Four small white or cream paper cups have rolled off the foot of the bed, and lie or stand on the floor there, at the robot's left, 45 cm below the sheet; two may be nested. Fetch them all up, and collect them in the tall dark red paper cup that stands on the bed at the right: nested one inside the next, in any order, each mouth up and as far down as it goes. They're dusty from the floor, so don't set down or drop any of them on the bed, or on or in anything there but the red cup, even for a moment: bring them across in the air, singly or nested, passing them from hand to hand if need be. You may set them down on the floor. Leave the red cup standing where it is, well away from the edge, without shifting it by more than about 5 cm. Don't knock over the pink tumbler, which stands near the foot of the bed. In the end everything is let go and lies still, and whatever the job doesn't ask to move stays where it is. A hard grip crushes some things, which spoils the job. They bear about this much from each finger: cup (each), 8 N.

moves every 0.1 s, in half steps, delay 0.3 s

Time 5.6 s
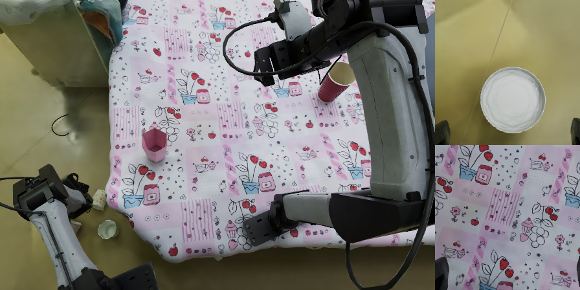C565 R542603339478587543591502541098 L367771305438576521526495596092

L487524509498508498500
L489522507498508498500
L494522503496508496500
L498516502496506496500
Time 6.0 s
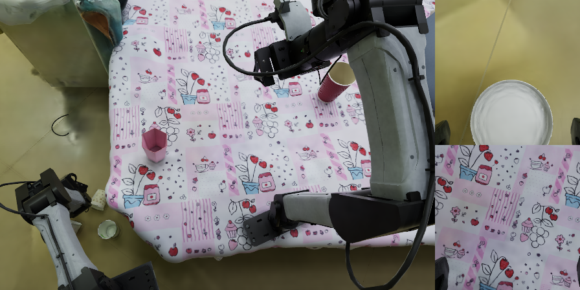C565 R542603339478587543591502541098 L364774306438576521527495596092

L495514506498506496494
L493516507498506496494
L493518505498506496500
L498514502498506496500
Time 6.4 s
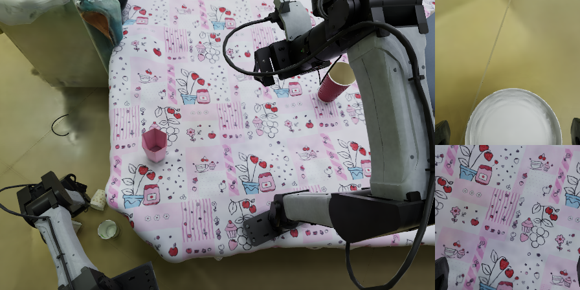C565 R542603339478587543591502541098 L362776307439576521527495596089

L500510500498508498500
L502508502498508498500
L502506504498506498500
L502504504498506498500
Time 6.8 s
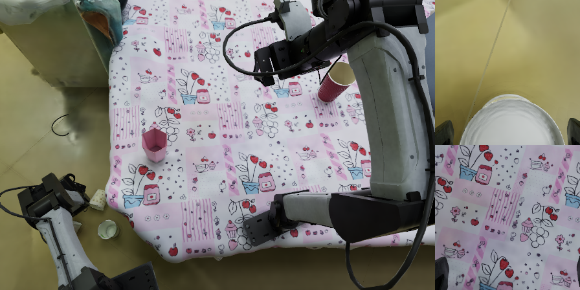C565 R542603339478587543591502541098 L361778307439576521527495596086

L499502506498506498500
L502504504498506498500
L502504502
L502504498
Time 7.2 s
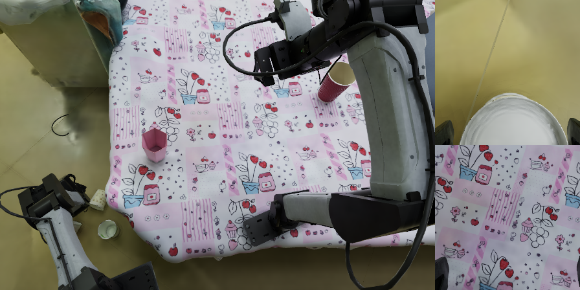C565 R542603339478587543591502541098 L361778307439576522528496596086

L502504496
hold
hold
hold
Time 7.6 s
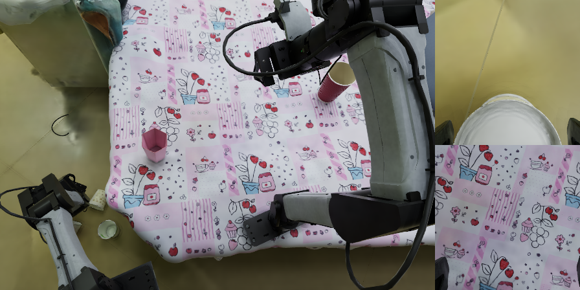C565 R542603339478587543591502541098 L361778307440577522530496595086

hold
R473506489497504506500 L500500500500500500470
R446514481493508511500 L500500500500500500470
R424518473491512515500 L500500500500500500487
R420516473492518517500
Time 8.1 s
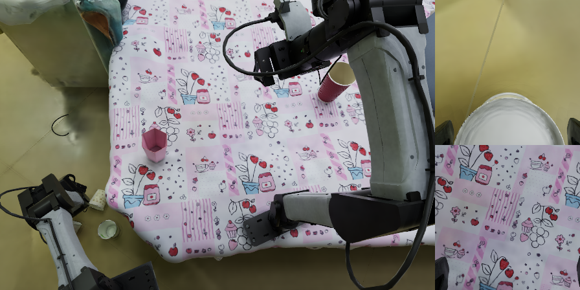C565 R541603339478588543591503541098 L362779307440577522530496595070

R430512474494522518500
R434514474492524517500 L495480506502498496500
R432514474492524519500 L491462511505498494500
R432514474492524517500 L487446515507496493500
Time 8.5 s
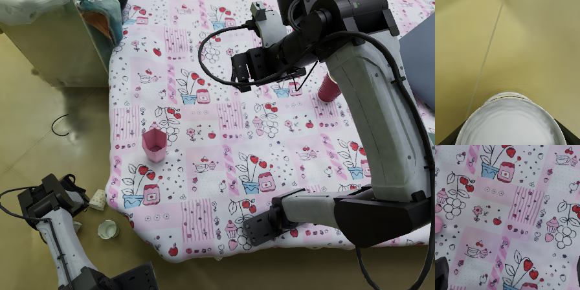C565 R527607334472588538591512539098 L362779307440577522530496595058

R432516472490524517500 L482426524511496491500
R430516474490524517500 L472406538517494490500
R434516476490524517500 L468396545519492490500
R432520476490524517500 L474394544521490486500
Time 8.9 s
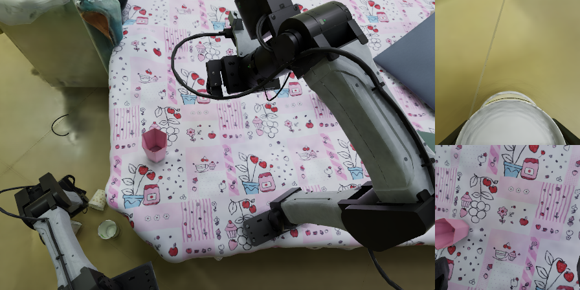C565 R514609329467587536592522531098 L364778305445581520530496595058

R428526477489524515500 L485398535520490480500
R432528478489522513500 L494408526520490478500
R430530478487522513500 L498406524520488476500
R428528477489522513500 L502400524523488472500
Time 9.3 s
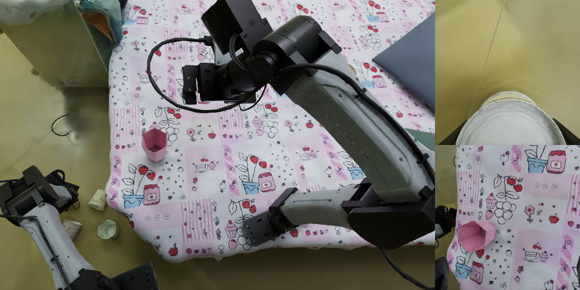C565 R501611324461585536592532524098 L362766307452585522526490596058

R430528478489522513500 L502400526522488474500
R432530478489522513500 L499392530524488474500
R430530478489524513500 L504390526525488472500
R432528478491522513500 L508394525523488472500
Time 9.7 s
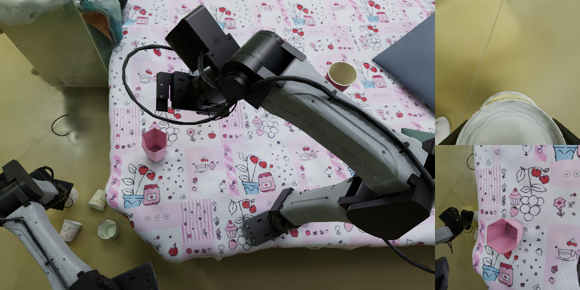C565 R488614320456583534590541515098 L364757307465591523519482597058

R430532476491522513500 L510392525523486472500
R430532476491522513500 L512390523523486472500
R434532476491520511500 L514394521522488474500
R434534478491520511500 L514390519525488472500
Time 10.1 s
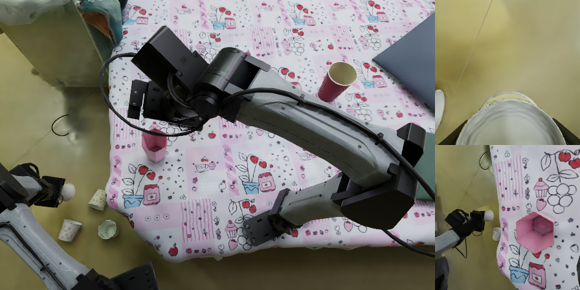C565 R476617315451581534586550506098 L366745307479594527510474596058

R430532478491520513500 L521388516525486468500
R440530478493518511500 L519396516523488472500
R440532478493518511500 L520392518523488472500
R438528478493518513500 L527388514523488470500
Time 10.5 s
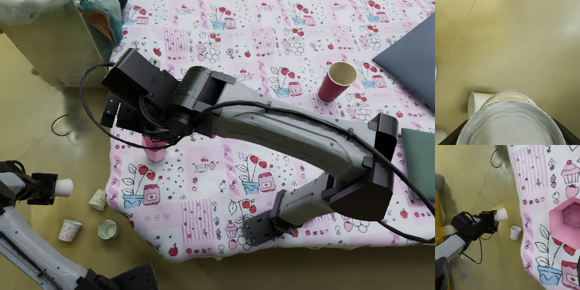C565 R463620310446578533582557498098 L370733307494595532499468595058

R446530481493516509500 L525398514523488472500
R445530483493516509500 L523394514523486472500
R439524482495518512500 L529392511523486468500
R445516485497516512500 L529400509521488472500
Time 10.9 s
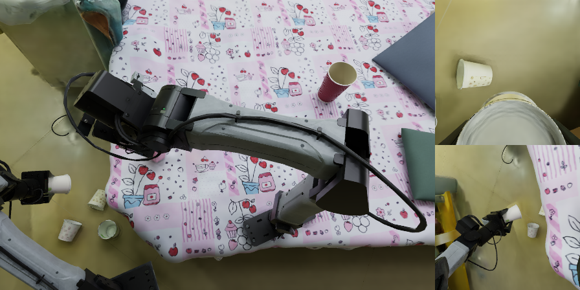C565 R452624306443575533577563490098 L374721306507592538488462592058

R443512485497514514500 L529396511523488472500
R439500488498514518500 L535394507521486468500
R443496489501514516500 L533402507521488470500
R445502489499512514500 L532398507523486470500
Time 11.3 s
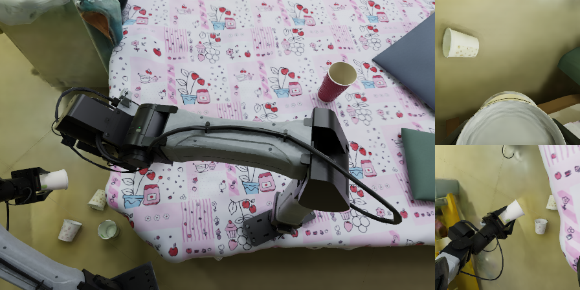C565 R444630303442574534574566483098 L378710306519587545477459588058

R443502491499514516500 L536394505523486468500
R448500493501512514500 L536402505519486470500
R452504494501510512500 L533398507521486470500
R452506498501510512500 L540394504521486466500
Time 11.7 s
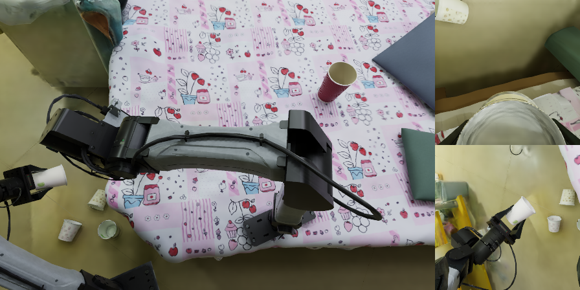C565 R436632300438571535568570478098 L383699304531580552464460584058

R454504500501510512500 L536402503521488470500
R459508504501508510500 L536398505523486470500
R461508509501508508500 L540394504523486466500
R465504511503506508500 L538402503519486468500
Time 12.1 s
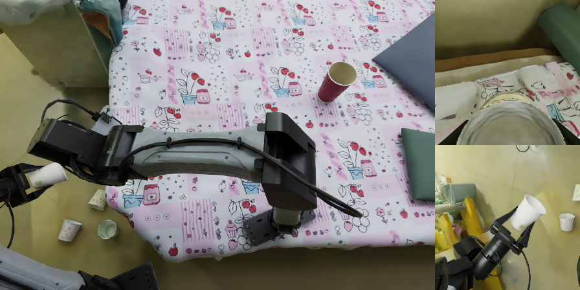C565 R430635299437568536564573474098 L388688304541570558453462579058

R465506513503504506500 L536400503521486470500
R469506513504504504500 L538400501521486468500
R470504515504504504500 L538404501519486470500
R474502516504504504500 L530412503518486474500
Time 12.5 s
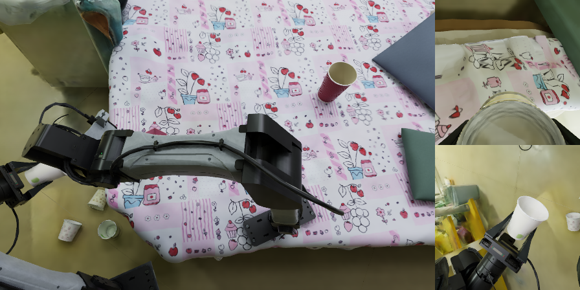C565 R426638300436567537561574473098 L393677303548559565442465574058

R475498514504502504500 L528420503516488475500
R477498514504502504500 L526430502514490479500
R479498512504502504500 L522438502514490483500
R481496512504502504500 L518446502511492487500
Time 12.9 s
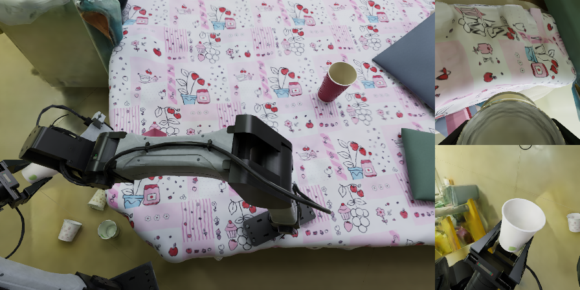C565 R423641300436567537562574473098 L398667302552548571434470569058

R481494512504502504500 L518450500509492487500
R481494514504502504500 L516452499509492487500
R481494514504502504500 L518454500509492487500
R483496514504502504500 L516452499509494489500
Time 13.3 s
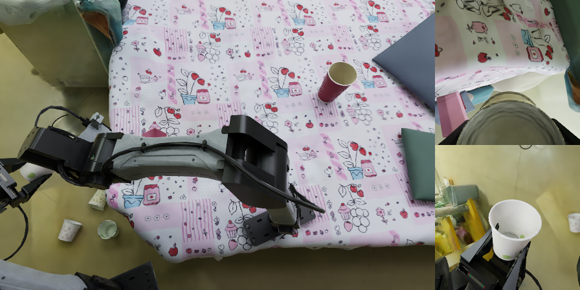C565 R422642301436567537562574473098 L400663303553542574430472566058

R483496514504502504500 L516454499509494489500
R485494515 L512460499509494493500
R485494515 L510464501509494495500
R487492515 L510468499506496497500
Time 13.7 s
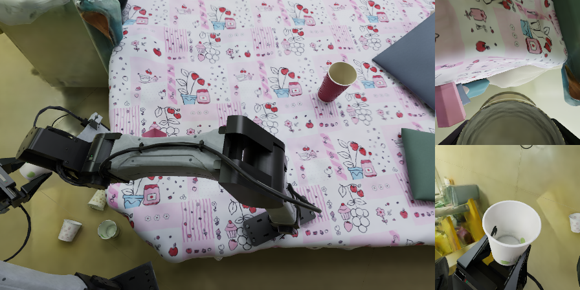C565 R421642301436567537561574473098 L402660302554538575427476564058

R487492515 L510470499504496496500
R487492513 L508472499504496496500
R487492513 L508472499504496496500
R491494511 L506476501
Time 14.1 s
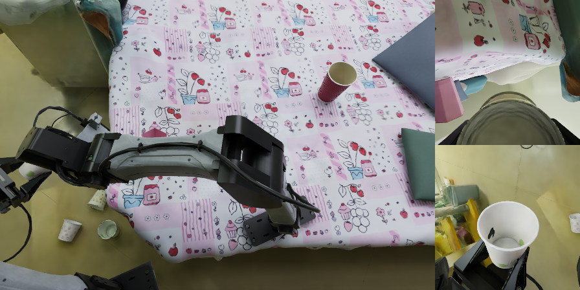C565 R421642301436567537561574473098 L402659302553537576427475564058

R495498508 L504486500
R497498506 L504496500
hold
hold
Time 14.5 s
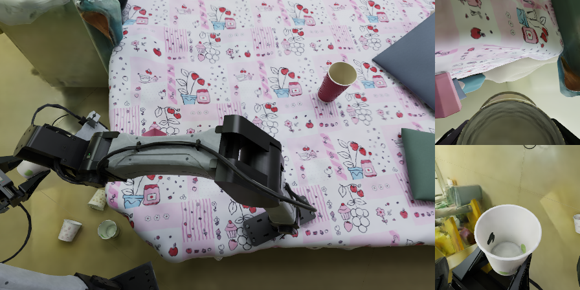C565 R419642302435566538560575473098 L402656302552535578426474562058

hold
hold
hold
R485514511498498502500
